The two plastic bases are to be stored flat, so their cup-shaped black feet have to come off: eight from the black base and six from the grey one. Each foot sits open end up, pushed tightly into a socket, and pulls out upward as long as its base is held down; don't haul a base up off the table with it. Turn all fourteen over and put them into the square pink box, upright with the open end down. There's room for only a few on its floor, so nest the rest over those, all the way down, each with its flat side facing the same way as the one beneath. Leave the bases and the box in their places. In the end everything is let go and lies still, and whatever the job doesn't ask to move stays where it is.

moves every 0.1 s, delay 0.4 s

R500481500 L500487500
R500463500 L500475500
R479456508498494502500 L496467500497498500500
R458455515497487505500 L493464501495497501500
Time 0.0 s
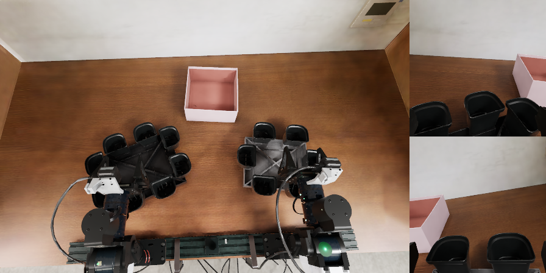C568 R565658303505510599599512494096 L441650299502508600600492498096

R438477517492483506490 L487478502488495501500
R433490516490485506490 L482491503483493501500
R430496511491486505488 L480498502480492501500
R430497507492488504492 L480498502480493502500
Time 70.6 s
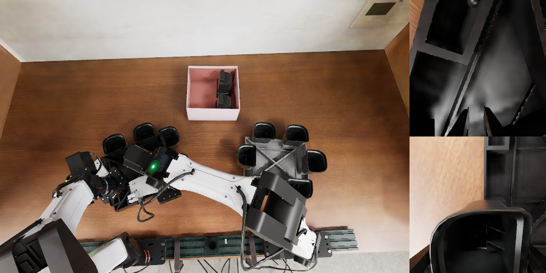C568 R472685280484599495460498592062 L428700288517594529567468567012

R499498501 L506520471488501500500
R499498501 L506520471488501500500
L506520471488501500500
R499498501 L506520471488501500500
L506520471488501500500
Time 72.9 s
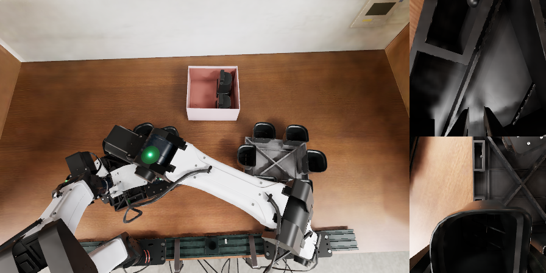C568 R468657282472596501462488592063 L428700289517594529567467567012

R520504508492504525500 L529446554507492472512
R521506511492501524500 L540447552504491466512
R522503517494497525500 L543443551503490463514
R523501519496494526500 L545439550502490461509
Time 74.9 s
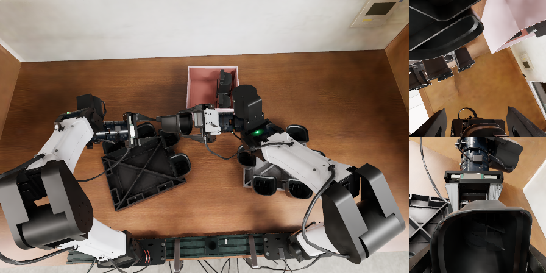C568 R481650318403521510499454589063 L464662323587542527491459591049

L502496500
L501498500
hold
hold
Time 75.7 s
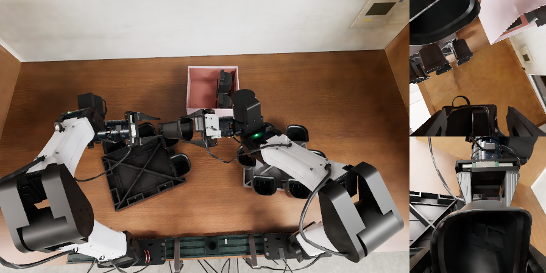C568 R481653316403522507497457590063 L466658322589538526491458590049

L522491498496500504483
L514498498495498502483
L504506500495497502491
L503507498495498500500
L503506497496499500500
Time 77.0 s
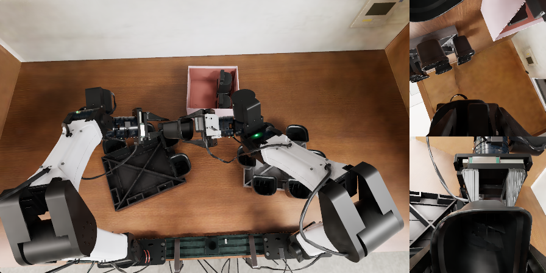C568 R481653316403522507497457590063 L473655322587542525493460591033

L501499500500501499468
L501499500501501499468
L501498500501501499489
L501499500500501499490
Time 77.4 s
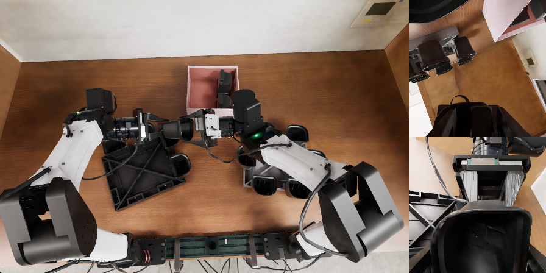C568 R481653316403522507497457590063 L473655321587542525493461592033

L501499500500500499490
hold
R499499501501501500514
R500500501501501500514
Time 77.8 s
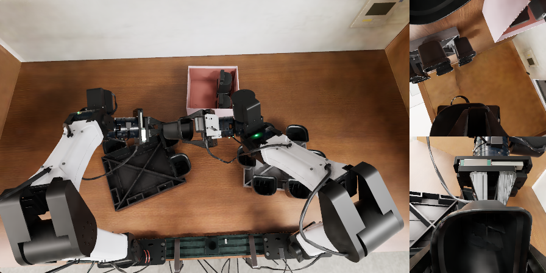C568 R481653316403522507496458591063 L473656321587543525493460591011

R500500501501501500509
R501500502 L495502501
R502500502 L494503502
R501500501 L494503502
R515490500499502500520 L484503511502500505490
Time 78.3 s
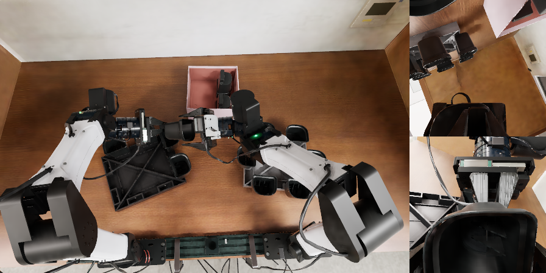C568 R481653315403522506496457590075 L475655321588541523494460591011

R529479499498504499520 L473503522505501508490
R531469503488514497509 L478495545516508520490
R526457509483523496500 L490490561526516531490
R521466508473530494500 L499483567532521539490
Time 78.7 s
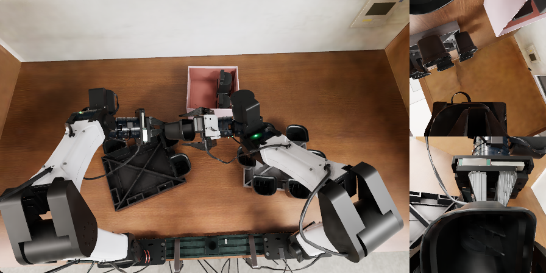C568 R481654316403522507497457590081 L475655320588541523494461592011

R520473510468535493500 L506482565533523543490
R523475511468540494500 L506488561534523546490
R526474510469543496500 L505492559535522548490
R533475511471547497500 L508498558536521549490
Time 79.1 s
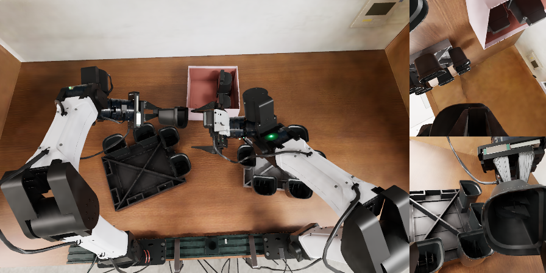C568 R490650314407532516507473596095 L470650334582552523508449586011

R538475513473549497500 L510502559536520550490
R544476515475551498500 L516508559536518552490
R548475518478553498500 L520512560537517553490
R553480523479555497500 L527524556534514553490
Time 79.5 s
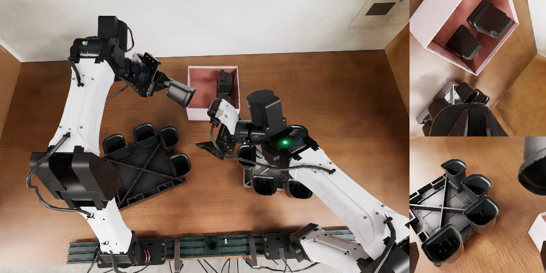C568 R499649310422553532541506591095 L477640352562573529550434556011

R557485528480556495500 L530534550531511553490
R556488527483553495500 L528532540529506548490
R554493524486550494500 L525529529526502544490
R543495516491540495500 L506532516516498533490
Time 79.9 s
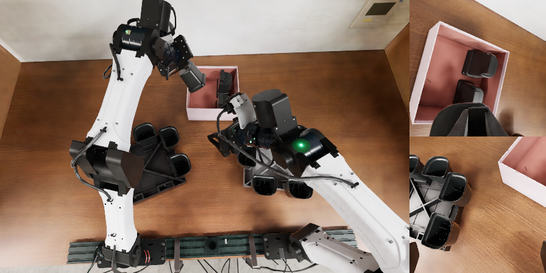C568 R511648308447573544579524556095 L489639370537577551585449515011

R534495513495532496500 L492533509509496523490
R522493510499522498500 L484529505503495516490
R513490509501514500500 L483513504502495511490
R508487508503509501500 L488498505503496508490
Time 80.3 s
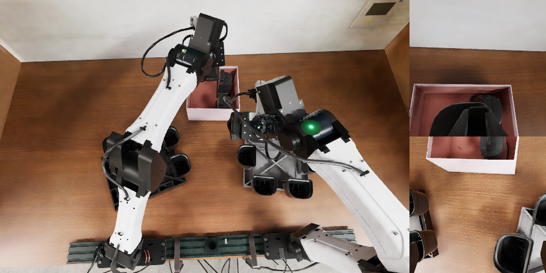C568 R525648311478588543597521507095 L506644381518564574598482492011

R505487507503506501500 L490497505503497506490
R505488507503505501500 L491497504503497505490
R504488506503504501500 L491497504502497505490
R503490505502503501500 L493499503502498504490
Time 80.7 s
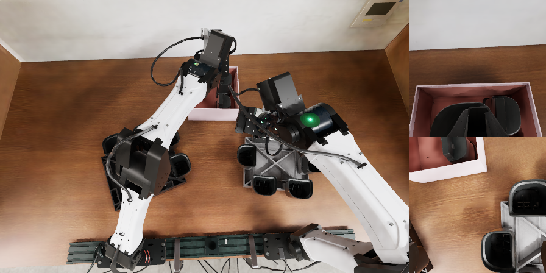C568 R530649313489590541598517487095 L505652382510564577600494492011

R502494502 L495499502501499503490
R501497501 L497500502
L498501501
hold
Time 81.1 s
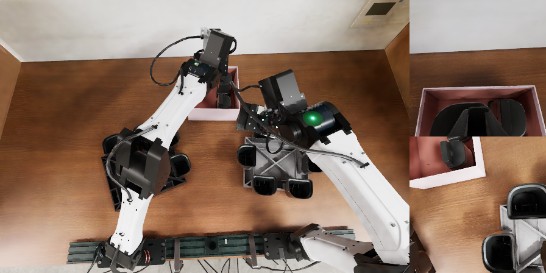C568 R531647314490590543597518484095 L504652382507563578600497494011

hold
hold
L494505512501499499490
L489509524501498498490
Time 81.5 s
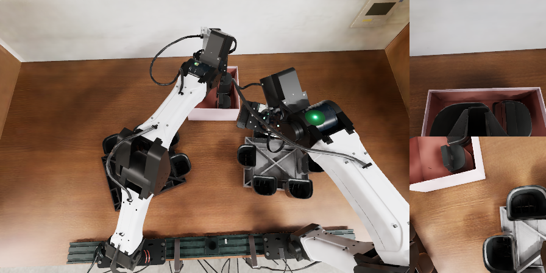C568 R531646315490589544597519483095 L503651383505562578600499494011

L489520520499498499490
L491531508496499501490
L499532497497501500490
L503532492499502499490
L503544494497502500490
L504544498496502501490
L505535501
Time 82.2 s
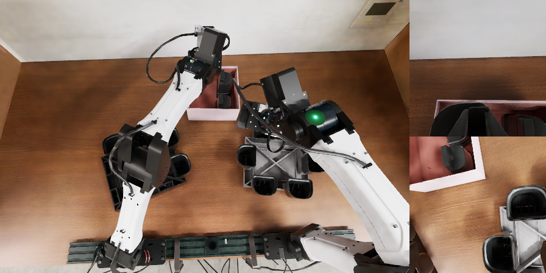C568 R531646315490589544597519483095 L499655388502561579600499498011

L504542498497502500490
L503549495495502501490
L502549494495502501490
L503544496495502501490
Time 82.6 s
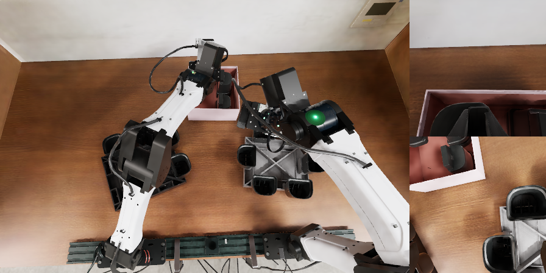C568 R531646315490589544597519483095 L499666388502561579600499498011

L503541497496502501490
L505532497497502500490
L506524497
L508516496498502499490
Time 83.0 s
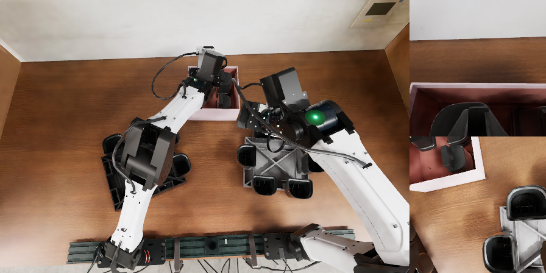C568 R531646315490589544597519483095 L499675388502561579600500498011

L510510497500502499490
L509510496
L506512495
L505513494497502500490
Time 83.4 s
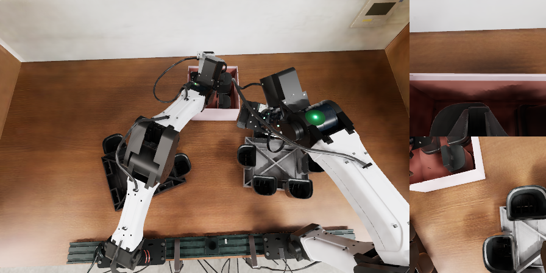C568 R531646315490589544597519483095 L499680389502561579600500497011

L505512495
L505512495
L505512495
L505511496
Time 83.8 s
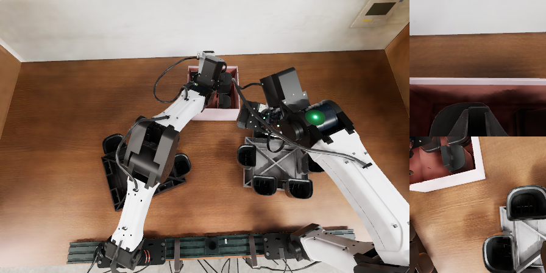C568 R531646315490589544597519483095 L499680389503560580600499497011

L505508497
L504507498
L504506498
L503505498
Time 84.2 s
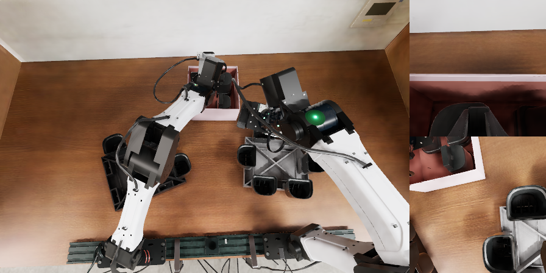C568 R531646315490589544597519483095 L499681389503561579600499497011

L502502499
hold
hold
hold
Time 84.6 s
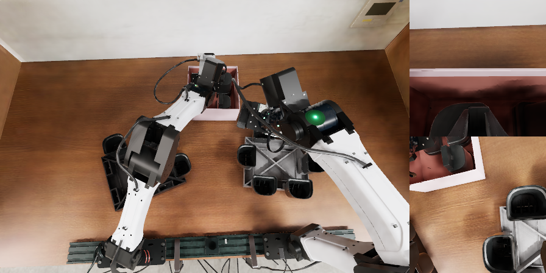C568 R531646315490589544597519483095 L500682388504562579600499496011

R500491500 L500500500501499500530
R500483501 L500500500501499500530
R493473502501498500500 L499460504504499498521
R487469502500495499500 L499418507508499496500
R478471502499492498500 L499393507509499496500
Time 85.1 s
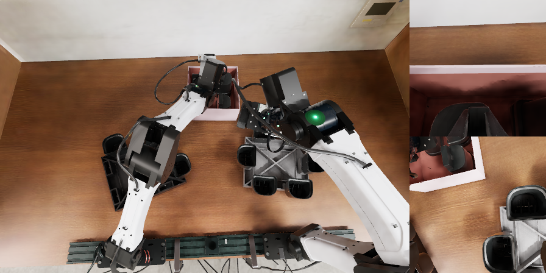C568 R532646314491590544597518483095 L500682388504562579600499496015

R470475502498488497500 L499371508512499494500
R462483501496485495500 L478392492506503499500
R458489500496483494500 L456428473498508505500
R454500497496482494500 L443462458491513510500
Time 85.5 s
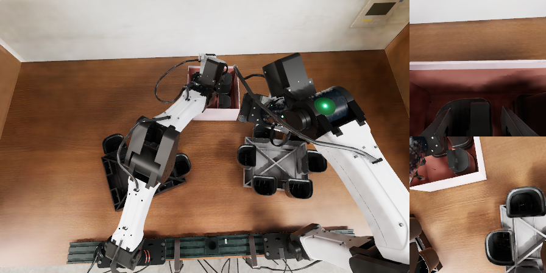C568 R531637315491590542597517484095 L500680387503565576600501495039

R453507495496482494500 L434482454488514512500
R455515491496484494500 L439490449488516510500
R457520490496485494500 L448489445490517508500
R461527487496487494500 L454486442491516506500
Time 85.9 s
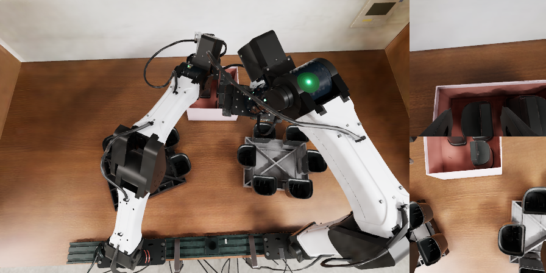C568 R520631315490593535599512496095 L495657382505566575599503490039

R462531486496488494500 L457486441492514504500
R465534484496489494500 L459489439492511502500
R467537483496490494500 L460492438492509501500
R471540480496491493500 L462494437493506501500
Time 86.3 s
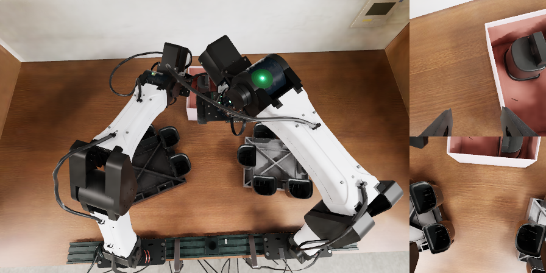C568 R506636312490595528599507512095 L474661364505579561596512476039

R473543478496492492500 L464496437493503500500
R475545475496492492500 L465497435493500499500
R476545475497493492500 L466499435493497499500
R480545473497493492500 L469502434493494499500
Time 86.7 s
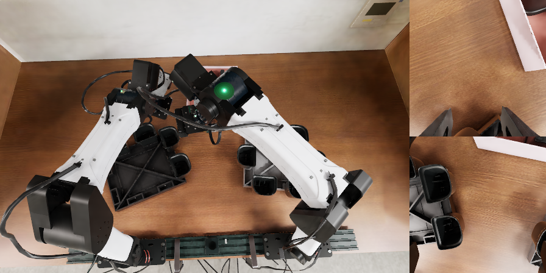C568 R495643308489597524597505523095 L460663343507587548593512466039

R482544473497494492500 L471504434492493499500
R485543473497494492500 L475510434492491498500
R487542475498495492500 L478515436492490498500
R493538480499497493500 L484526444493492498500
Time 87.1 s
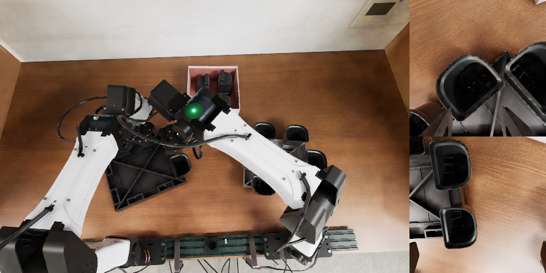C568 R486654301491598520594502533095 L448666321505593537594508466039

R497535485499498494500 L488534453493493498500
R502530492500500496500 L494537470495496498500
R505527496500501496500 L497535485498498499500
R506522496500501496500 L498519495
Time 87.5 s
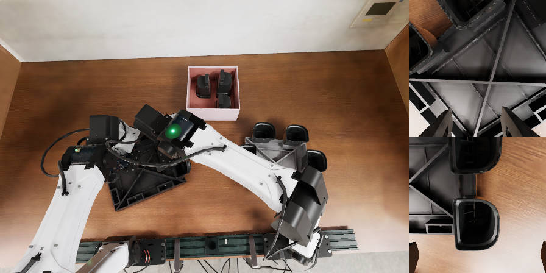C568 R479664294494598517592499540095 L439673298502597525597504475039

R506516496500501496500 L498508496
R506514496500500496500 L498499500
R506513495500500496500 L498498501
R506513495500500496500 L498498501
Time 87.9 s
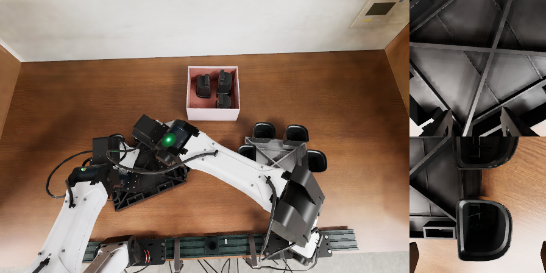C568 R478670293494598517591498541095 L438686288502598518598502478039

R506513495500500496500 L498498500
R504509496500500497500 L498498500
R501505497 L499498501
R500502498 L500497501
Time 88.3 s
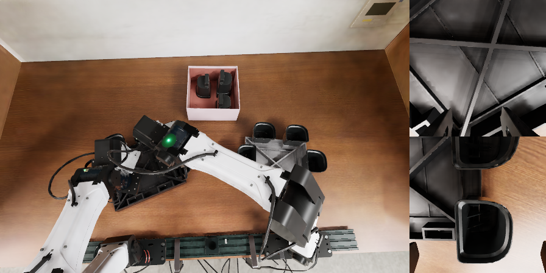C568 R478671293495598517591498540095 L438687287502598517598502478039

R500502499 L500497501
hold
hold
hold
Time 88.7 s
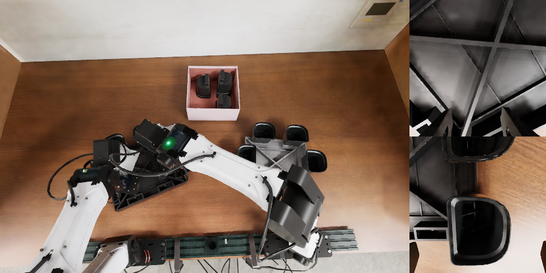C568 R480673292497599517591496540095 L437687287502598518598502479039

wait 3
R500508500 L500506502
R500515499500501500500 L501511503
R502523499 L501521501
R502526499 L501529497
R502521500 L501530495496500499500
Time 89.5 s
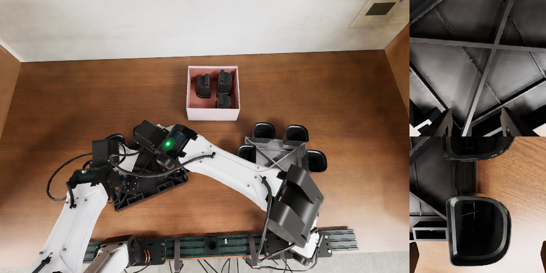C568 R479674292497599517591495540095 L437687288502598519598502479040

R502516500 L501527494496500499500
R501507501 L501522495497500500500
R501502501 L501519496
L501515492496500500500
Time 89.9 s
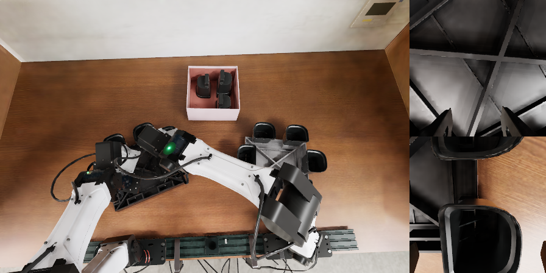C568 R479682292497599517592496540095 L437692289502598522598502479040

L502513487494500500500
L502512484493501500500
L502513482492500499500
R500499501500501500494 L502515480491500499500
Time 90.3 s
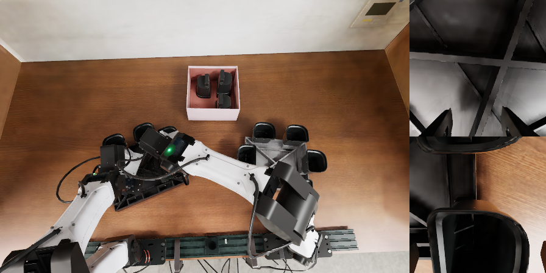C568 R480685291498599517592495540095 L437698289503598521598502479040

R500499501500501500494 L503518475489500499500
R500499501500500500488 L503518475489501499500
R500499501500500500488 L503518475489501500500
R500499501500500500488 L503517476489501500500
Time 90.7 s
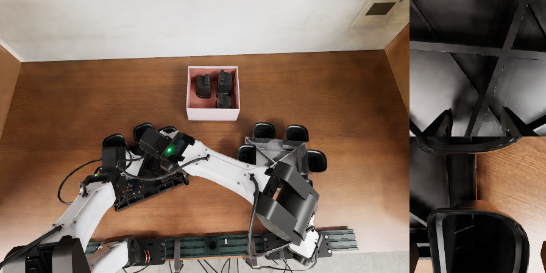C568 R480685291498599517592495540094 L437700287503598519598501479040

R500499501500500500488 L503517476489501500500
R500499501500500500488 L502517476490501500500
R500499501500500500488 L502516477490501500500
R500499500500500500488 L503517476490501500500
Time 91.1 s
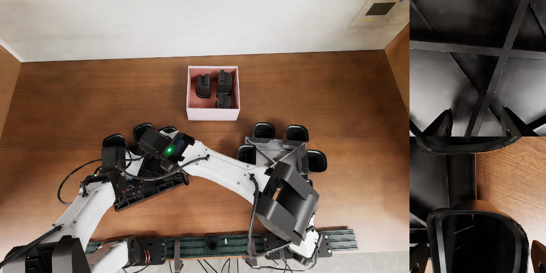C568 R480685291498599517592495539078 L437700287503598518598501480040

R499499500500500501488 L503517476490501500500
R499499500500500501488 L503517476489501500500
R499499500500500501494 L503517476489501500500
R499499499500500501494 L503517476490501500500
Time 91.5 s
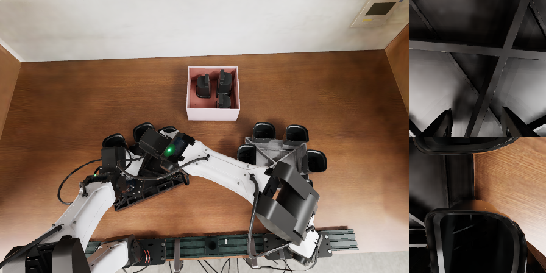C568 R480685292499599517592495539063 L437700287503598518598501480040

R499499499500500500494 L502516477490501500500
R499499500500500500504 L503517476490501500500
R493480504503500505500 L503517476489501500500
R487462509506500510500 L503517476489501500500
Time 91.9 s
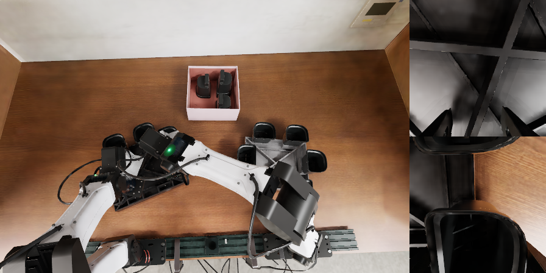C568 R480685292499599517592495539062 L437700287503598518598501480040

R486453509507500511500 L503517476490501500500
R485445510508500512500 L502516477490501500500
R486434509508500512500 L502517476490501500500
R488425508508500512500 L503517476490501500500
R497417511503506515500 L503517476489501500500
R510422511497512516500 L502517476489501500500
R522446514490523524500 L500501500499501501500
R528465516486531533500 L497485524509501502500
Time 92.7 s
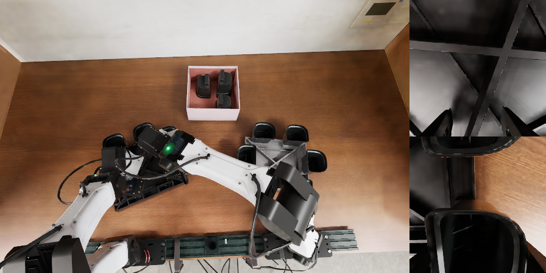C568 R479680292498598517592495539062 L437700287503598519598501480040

R531471513484534539500 L497465519507501502500
R531473506481533541500 L498444514505500502500
R522472506480529543500 L509439526510490491500
R515473506479525544500 L521448540514479480500
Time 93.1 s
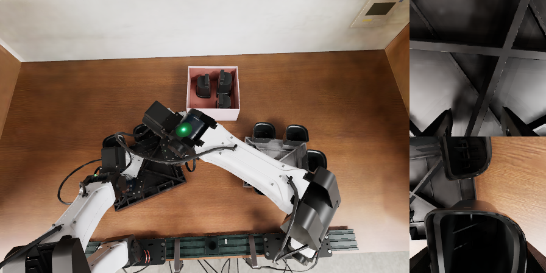C568 R482662298484597517596512524062 L437700287503598519598501479040

R510475510478521544500 L533459546512470467500
R508476511477517544500 L541463546509465458500
R508483515473512543500 L546460547505464451506
R509489517470507542500 L548454547502465447506
